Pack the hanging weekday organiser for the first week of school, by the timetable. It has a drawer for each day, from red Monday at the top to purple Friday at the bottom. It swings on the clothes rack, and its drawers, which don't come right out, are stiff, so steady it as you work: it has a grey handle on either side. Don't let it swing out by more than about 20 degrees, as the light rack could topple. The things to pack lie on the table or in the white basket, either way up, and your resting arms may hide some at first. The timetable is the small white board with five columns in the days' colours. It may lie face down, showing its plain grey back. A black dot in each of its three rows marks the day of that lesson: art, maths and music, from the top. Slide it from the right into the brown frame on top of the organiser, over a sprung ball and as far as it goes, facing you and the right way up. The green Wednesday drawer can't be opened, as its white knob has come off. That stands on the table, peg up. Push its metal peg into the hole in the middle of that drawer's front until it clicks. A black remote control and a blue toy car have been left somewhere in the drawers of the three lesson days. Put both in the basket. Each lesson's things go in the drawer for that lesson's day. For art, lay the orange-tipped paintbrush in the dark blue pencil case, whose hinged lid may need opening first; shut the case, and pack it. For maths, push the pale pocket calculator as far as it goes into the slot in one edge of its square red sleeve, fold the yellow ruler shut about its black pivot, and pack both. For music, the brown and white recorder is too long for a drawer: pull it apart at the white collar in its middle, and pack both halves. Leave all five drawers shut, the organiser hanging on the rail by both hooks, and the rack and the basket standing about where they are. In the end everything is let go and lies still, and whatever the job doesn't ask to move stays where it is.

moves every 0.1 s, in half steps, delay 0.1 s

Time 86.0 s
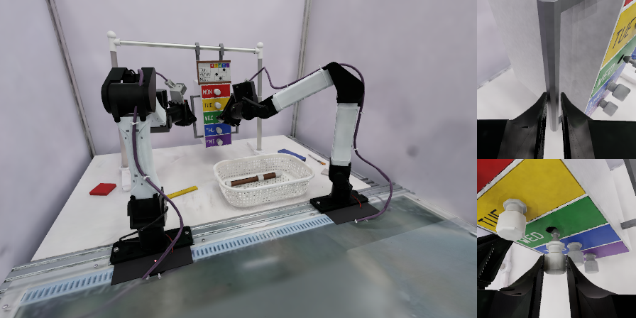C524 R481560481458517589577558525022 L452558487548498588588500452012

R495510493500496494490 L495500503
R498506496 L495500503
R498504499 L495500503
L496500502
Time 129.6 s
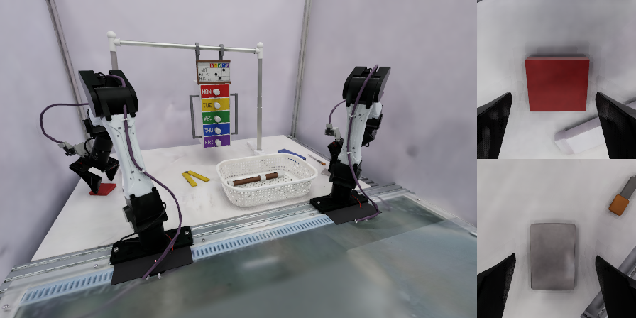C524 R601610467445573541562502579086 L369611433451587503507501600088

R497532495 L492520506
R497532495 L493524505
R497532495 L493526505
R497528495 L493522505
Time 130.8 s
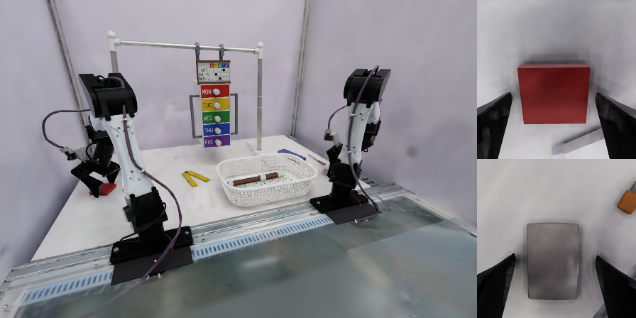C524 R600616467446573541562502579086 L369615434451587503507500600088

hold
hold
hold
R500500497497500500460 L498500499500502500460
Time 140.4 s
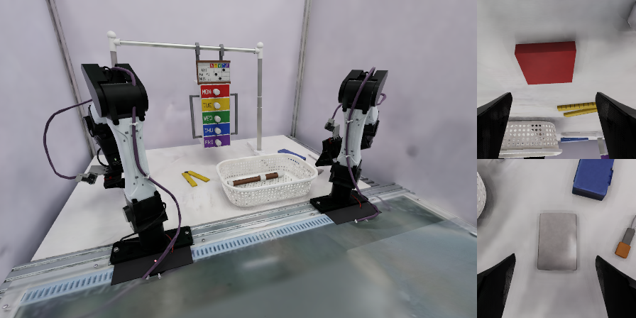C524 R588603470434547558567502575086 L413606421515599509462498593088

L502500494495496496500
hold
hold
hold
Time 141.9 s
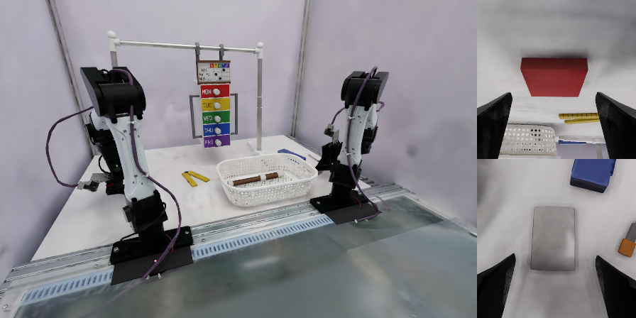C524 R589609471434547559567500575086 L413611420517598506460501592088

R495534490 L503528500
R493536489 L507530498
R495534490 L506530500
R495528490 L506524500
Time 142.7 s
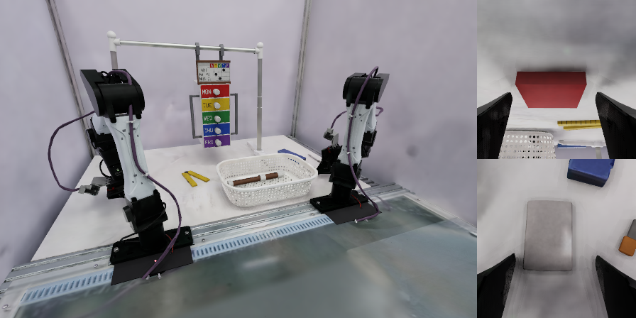C524 R589613472435547559567499575086 L413615421516598507460500592088

R492514485495502503500 L508512496
R492512488 L507510498
R495506493 L503506500
hold
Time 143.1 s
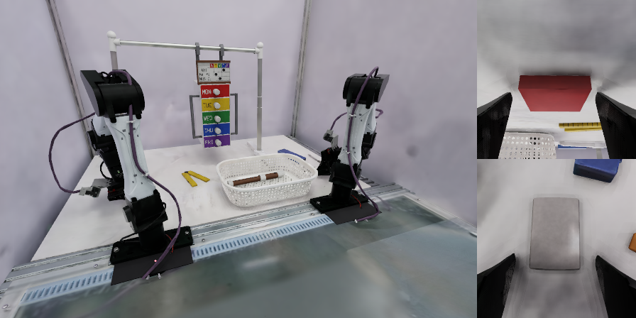C524 R588615470434547559567501574086 L414616420516598506460501592088

hold
hold
hold
hold
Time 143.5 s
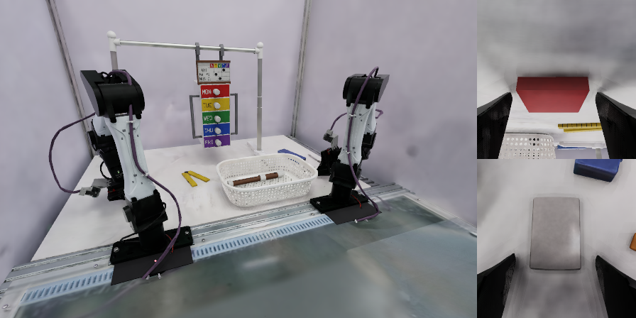C524 R588615470434547559567501574086 L413616420516598507460500592088

R500502500498500499460 L501500498500500500460
R500502500498500499460 L501500498500500500460
R498500499498500499460 L501500498500500500460
R498500499500500500460 L500500500500500500460
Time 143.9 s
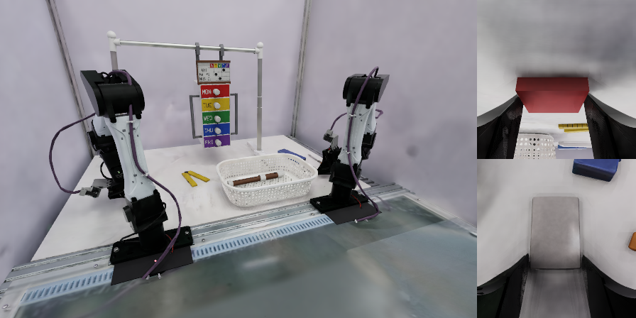C524 R588615470435547559567501574056 L413616420516598507460500592062

R500500497500500500460 L501500498500500500460
R500500497500500500460 L501498498500500500460
R498478499 L501468498
R498456499 L501436498
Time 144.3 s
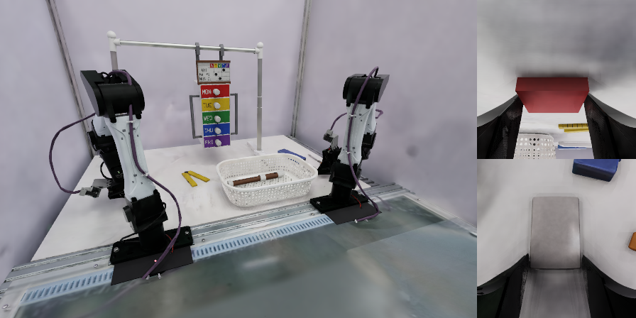C524 R589615470435547559567501574056 L413616420516598507460500592062

R498434499 L504416501506512508490
R500418503 L504400508514522517490
R502434507 L509414508521534525490
R500456503 L513434503521540528490
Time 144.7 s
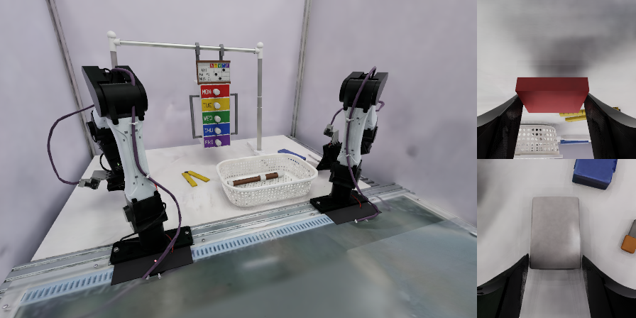C524 R589607470436548560568499574056 L415606421513599511466494594062

R497478500498500506490 L512450502521544531490
R500484503 L508460499521546531490
R505482510 L508466496521546534490
R507482511 L503466503524546536490
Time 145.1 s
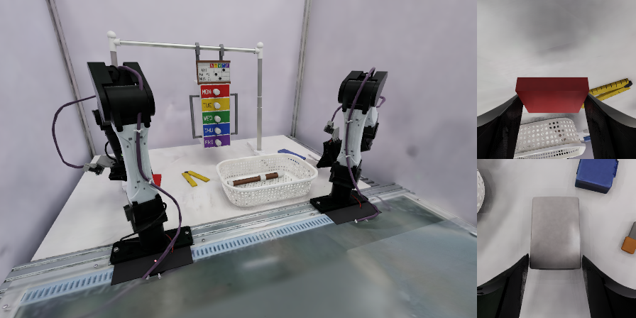C524 R588606469435549558568503574056 L419600421505598519486482597062

R507484511 L501466508526546538490
R504488508 L498464512527546539490
R500494506 L496464515527546539490
R500496503 L496462515529546540490
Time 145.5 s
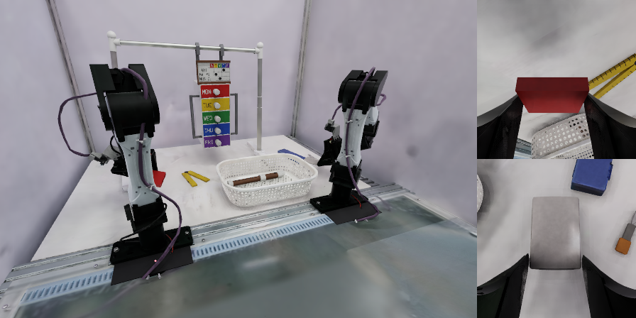C524 R588604470435549558568502574056 L422596421498595530510471595062

R500496503 L496460517529546540490
R500496503 L497460519530546541490
R497498503 L496460520530546541490
R496498502 L496460520532546540490
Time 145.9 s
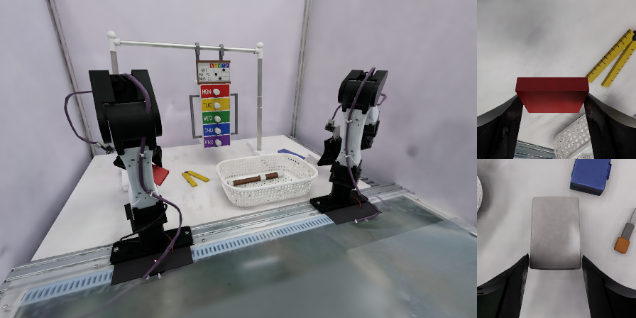C524 R589604470435549559568502573056 L425592422492591542534463586062

R497498503 L495456522532546540490
R497498503 L496454523532546540490
L499454526533548541490
L502454525533548541490
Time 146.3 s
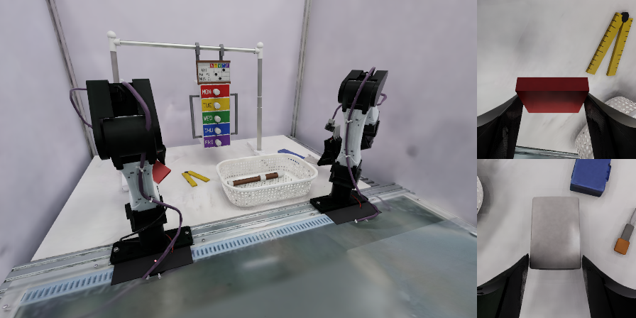C524 R589604470435548559568502573056 L427588422490584553556461573062

L504452527535548540490
L505448528536548538490
L507446529536548538490
L508446528536550538490
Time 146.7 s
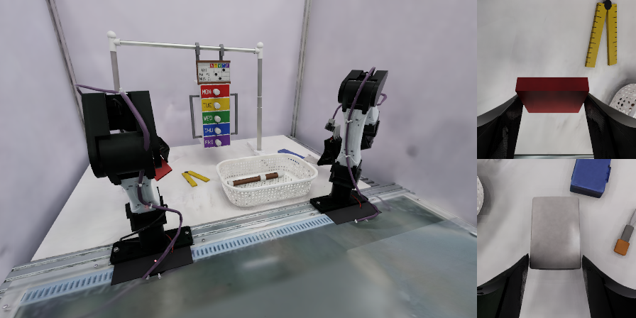C524 R588604470435547559568502573056 L429585422491576564575463555062

L509446529539550538490
L509446529539550538490
L512444529539550538490
L512440529539550538490
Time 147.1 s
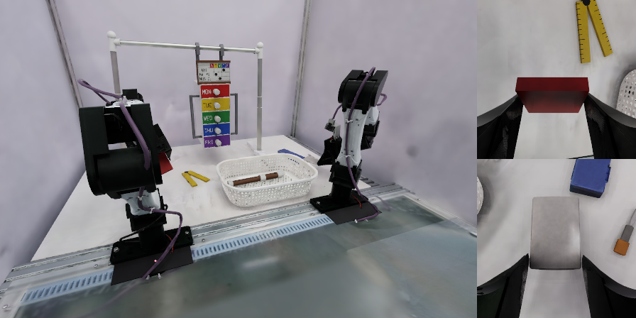C524 R589604470435547559568502573056 L432581423496568574589469533062

L514440530540552539490
L515440529540552539490
L509450526534538531490
L509448526532536530490
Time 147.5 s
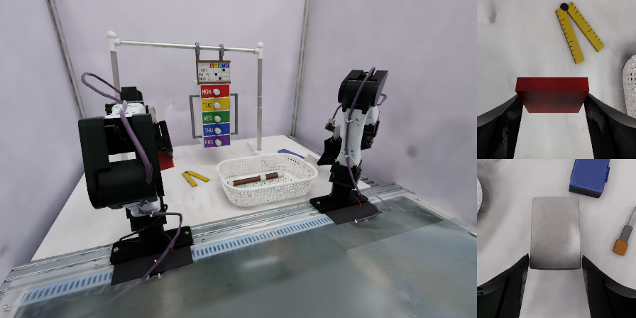C524 R589604470435547559568501573056 L435577424505559581597478510062

L506450524532532527490
L508450522532534527490
L508448522532532527490
L506448521532532527490
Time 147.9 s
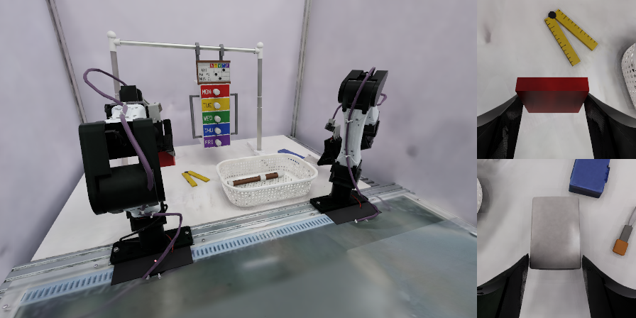C524 R589604470435547559568501573056 L437574425512554583599486495062

L506450521532532527490
L503452521530526523490
L499456520526518519490
L497460519524512515490
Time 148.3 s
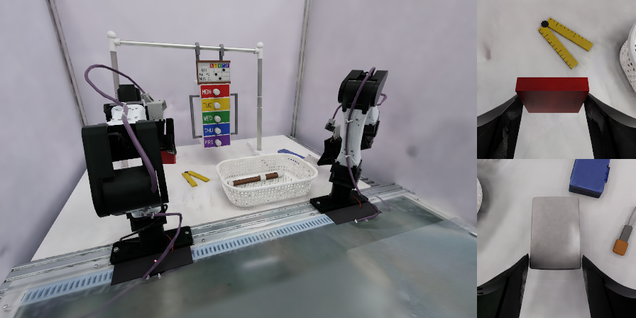C524 R589604470435547559568501573056 L438572425519550585598493483062

L494464516521508512490
L494466516519506511490
L493466515518504510490
L491468516518504510490
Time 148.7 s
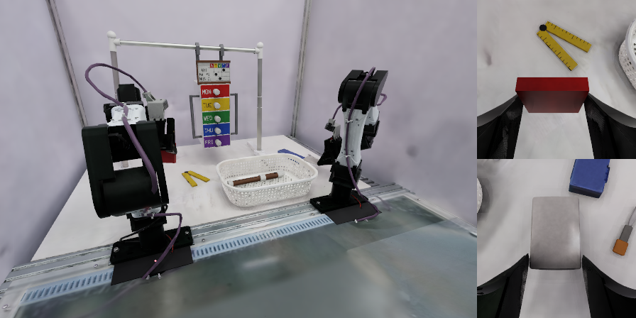C524 R589604470435547559568501573056 L438572426520549585598495480063

L493470515516502509490
L494476510513502506490
L496484507507502504490
L497492503
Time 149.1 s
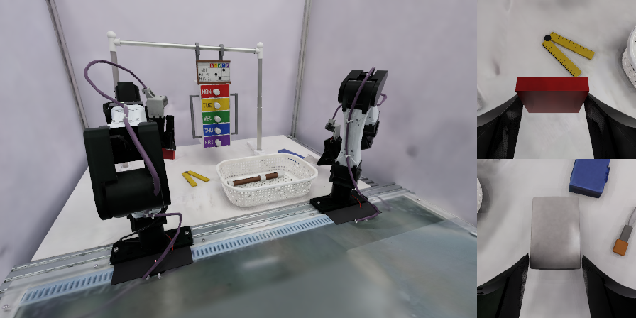C524 R589604470435547559568501573056 L437568427519543588598500479063

hold
hold
hold
R482462500
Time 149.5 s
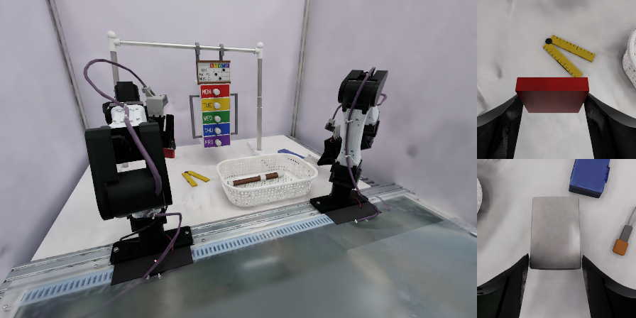C524 R589604470435547559568501573056 L437568427520543588598500478063

R462422499500498503490
R443386499503498503490
R432368497
R417380487497502510490
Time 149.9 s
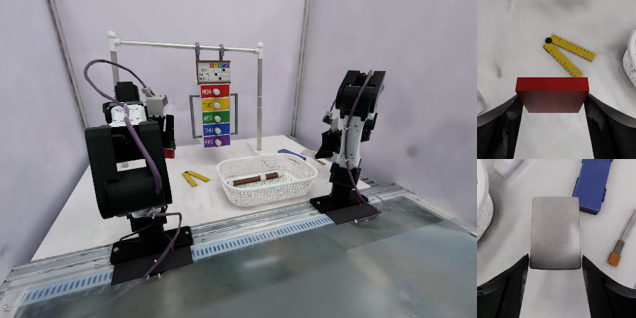C524 R583590472435545560566494575056 L437568428520543588598500478063

R406398478488506514490
R408426472485508511490
R420444480486512507490
R440454491492516504490
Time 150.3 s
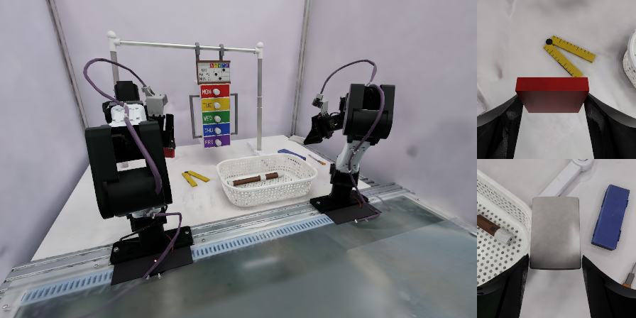C524 R566577466428543555561499580056 L437568428519543588598500478063

R468470507494520500490
R478476513497522500490
R484478515500522497490
R480476514504518498490
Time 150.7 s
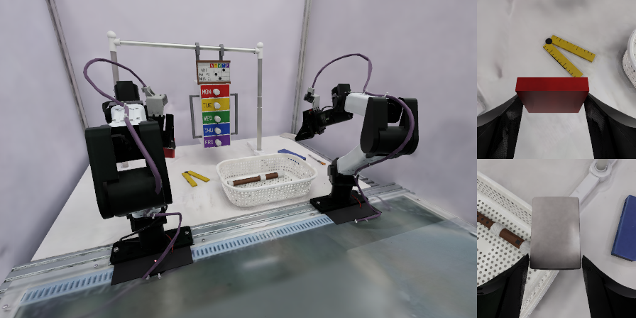C524 R558574464428544554562505578056 L437568427519543588598500478063

R484476515508516496490
R492476519510518498490
R496478523508518496490
R496476520510516498490
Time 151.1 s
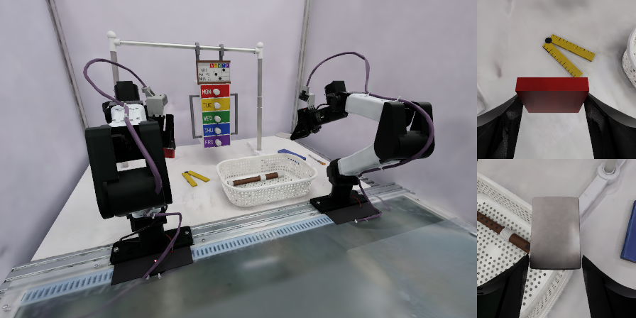C524 R553572462429546554562506578056 L437568427520543588598500478063

R496476520511514496490
R495472522513514498490
R496468523515514497490
R501468524517514499490
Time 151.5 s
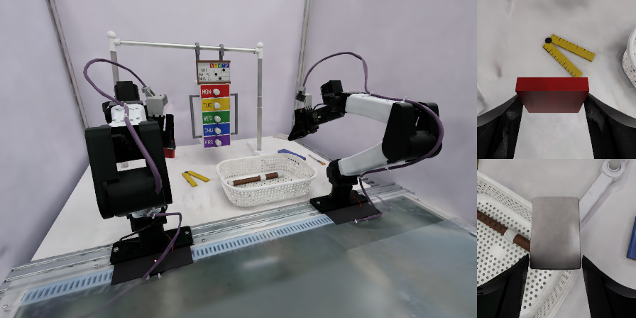C524 R551573461430548553563507577056 L437568427520543588598500478063

R506466526518514500490
R508466528518512500490
R508468528517512501490
R506470526516510500490
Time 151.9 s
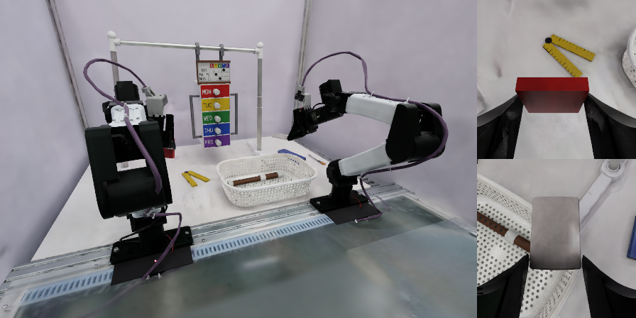C524 R551573461431548554564506577056 L437568427520543588598500478063

R506470526516510500490
R506472524516508500490
R504474517513506500490
R502480510510502501490
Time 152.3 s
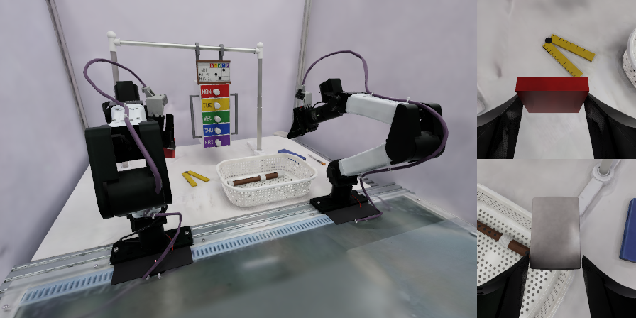C524 R552570464433545559567502574056 L437568427520543588598500478063

R500490503
hold
R500504497
R500504497
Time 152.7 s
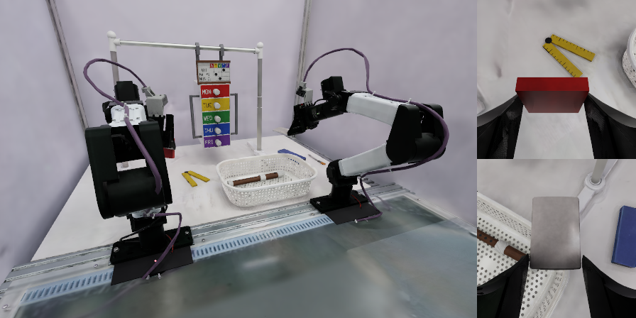C524 R552568465433543561568500574056 L437568427520543588598500478063

R500504497
R500504497
R500506497
R500504497
R500504497
R500504497
R500504497
R477512478495492496490 L506502502494492495490
R454520458494484495490 L510504503486484491490
R442526445494480492490 L512504505482478487490
R444532442492484491490 L513508503476474485490
R450542447489490488490 L506512500475468484490
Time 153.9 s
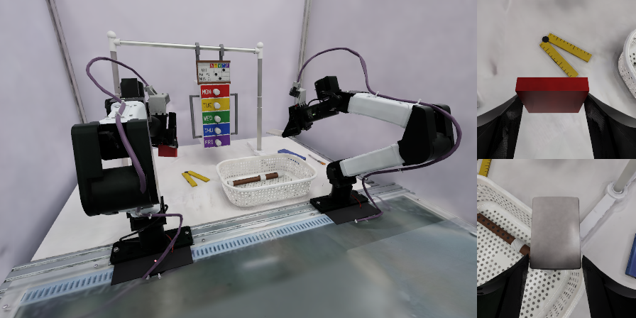C524 R542568457425543550555498584056 L440567429517547586598495484063

R456550453488494487490 L504514498475466484490
R455556454486494486490 L505514497473466482490
R455554457489496485490 L505514497473464482490
R454550461490496487490 L505514497475466484490
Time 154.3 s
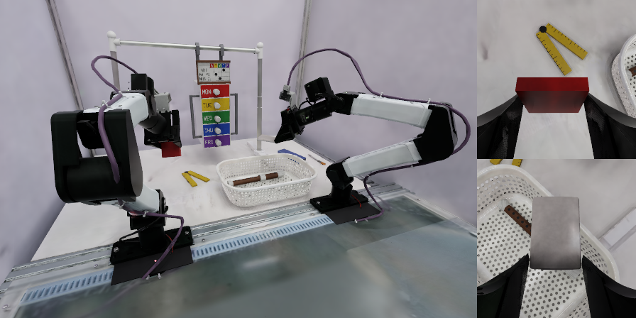C524 R533571446421548538543499590056 L442568429510557582599486497063

R450548463492494488490 L507514495475466484490
R446542465493496489490 L505514494475466484490
R445536466496494492490 L507512495475466486490
R440534462495492493490 L507512495473466485490
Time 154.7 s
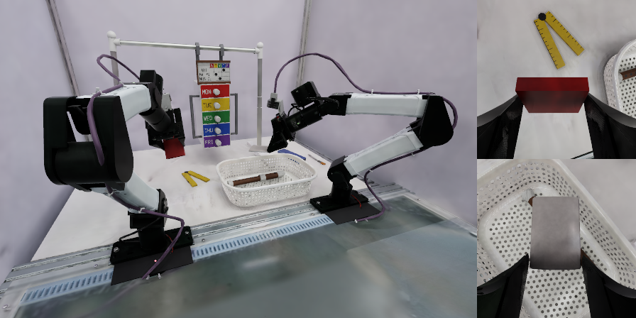C524 R524578437422557526532500595056 L444569430505565576597479512063

R437530463497492495490 L508514494473466485490
R439522464498492499490 L506514492475468486490
R454510480 L511516491472466484490
R473496498502506507490 L515516489469462481490
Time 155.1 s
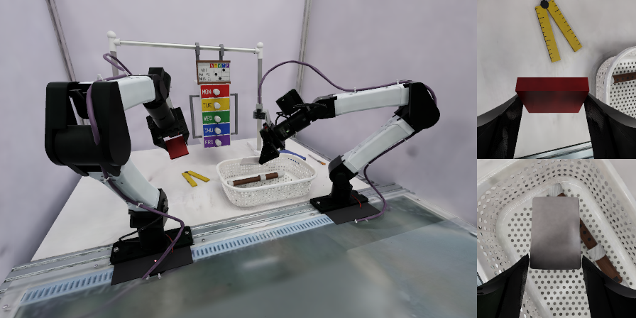C524 R516585429424563516522501598056 L446570431501574568593474527063

R486486514504510508490 L518516491464458480490
R488486514504510508490 L519518490463458479490
R491488511502508507490 L519520487461456480490
R491488511502508507490 L519522484461456480490
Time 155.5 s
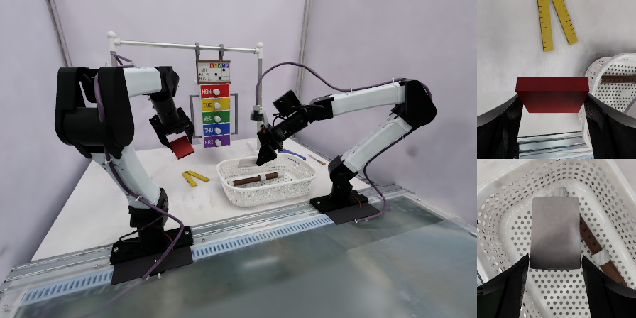C524 R515584429424562518523501597056 L449571432499583555583470547063

R494490508503506505490 L524522484459456481490
R496494505 L530524483459456481490
R497496503 L537526484459458481490
L543528484459458481490
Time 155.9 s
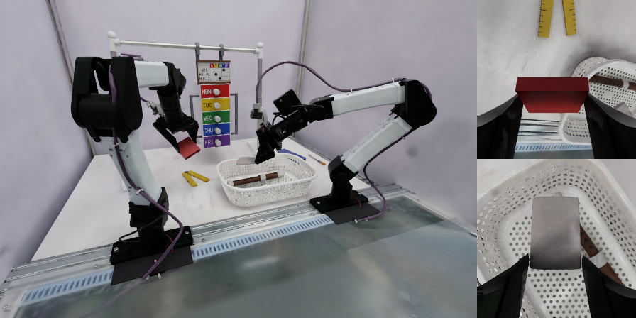C524 R514583430423560521526500597056 L453573434499592540569472567063

L551530486458458478490
L558532487458458478490
L567536489457458477490
L576538488457458477490
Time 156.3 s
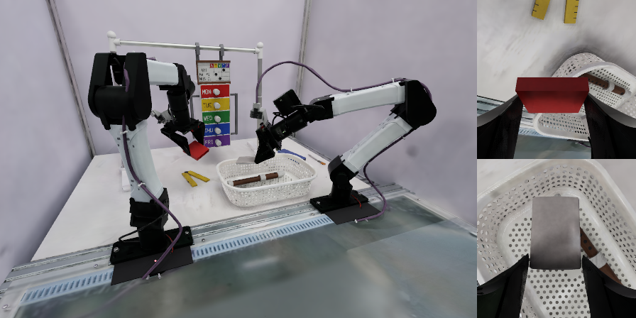C524 R514583431423560521526500597056 L461577436503597524552478582063

L579538491458460478490
L573534488461464480490
L563528488466468484490
L541516482474478491490
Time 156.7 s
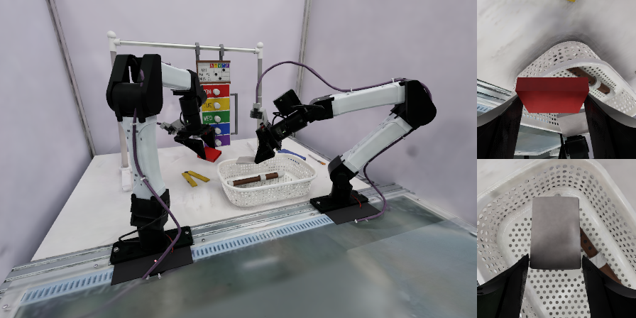C524 R514583431423560521526500597056 L472583439510599511536486592063

L532514480477482493490
L528512479478484495490
L529514478478486495490
L528516476478488495490
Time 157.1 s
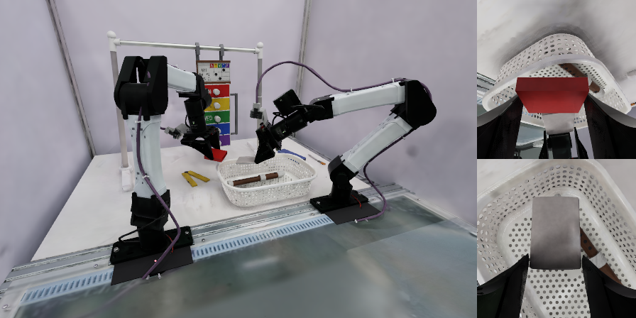C524 R514583431423560521526500597056 L476584440513599507527490596063

L524516475480490496490
L522514477480492496490
L521512478481492497490
L521512478481492497490
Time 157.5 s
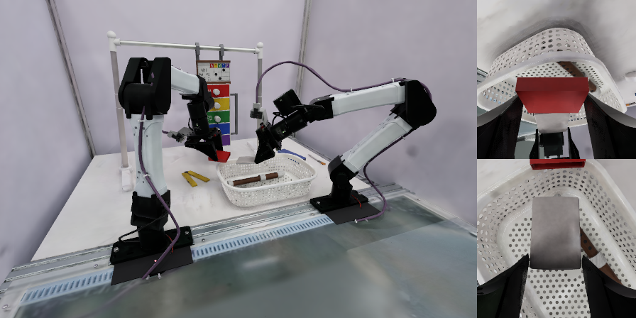C524 R514583431423560521526500597056 L479586441516599503523493597063

L515510476483494499490
L511508475484498500490
L506506474486500501490
L505506473487500502490
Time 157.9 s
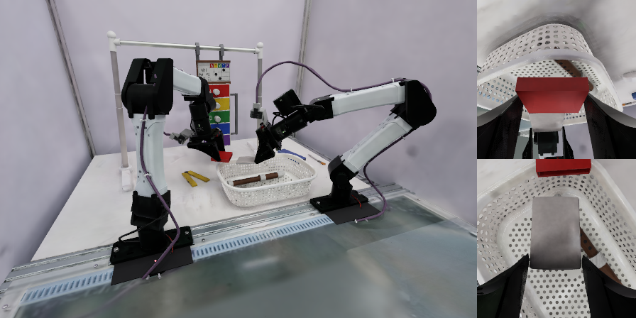C524 R514583431423560521526500597056 L481586442518598502520495598063

L505506473487500502490
L505506473487500502490
L504506474489502501490
L500506479490500502490
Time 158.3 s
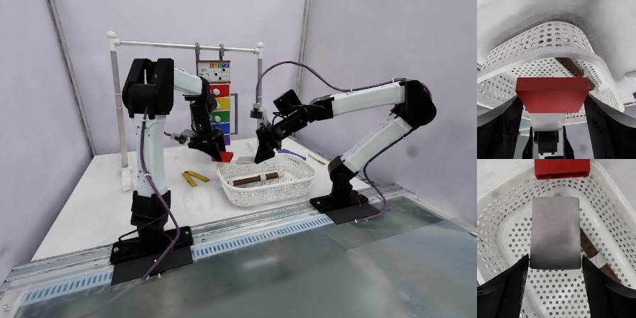C524 R514583431423560521526500597056 L482586440518598499520497598063

L498506487493500502490
L496506492
L498504496
hold
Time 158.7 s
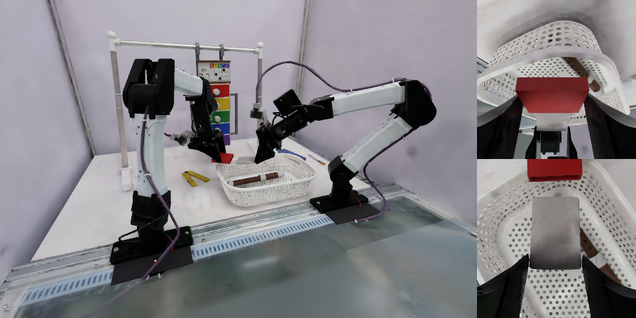C524 R514583431423560521526500597056 L481587438517598497520500598063

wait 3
L507504498500502500490
L513504498500506500490
L518506497500508500490
L520508498500508500490
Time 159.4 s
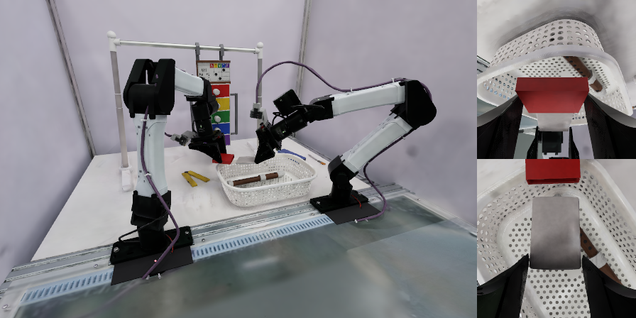C524 R514583431423560521526500597056 L483587437517598495522501598063

L516504500
L510500503
L505496507
L506496508
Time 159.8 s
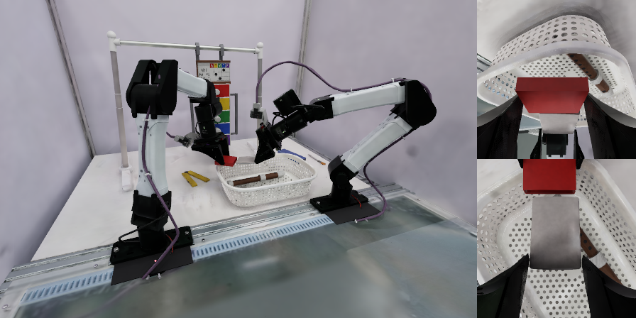C524 R514583430423560521526500597056 L485588436516598494524502597063

L512496508504504498490
L515496507504504498490
L518496507504506498490
L514494509504504498490
L509492511504502498490
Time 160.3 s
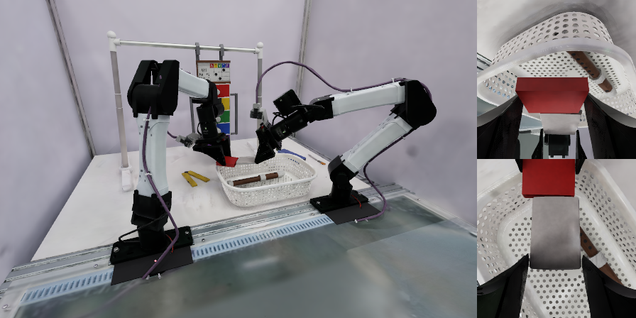C524 R514583430423560521526500597056 L486589436516599493526503596063

L507492511
L508492509
L506492508
L506492508
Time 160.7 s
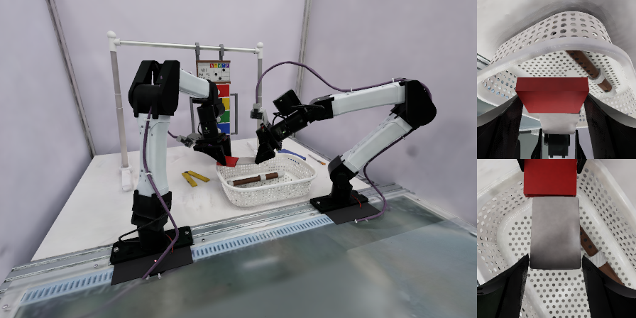C524 R514583430423560521526500597056 L486589437516599493526503596063

L505492507
L505494504
L504498501
hold
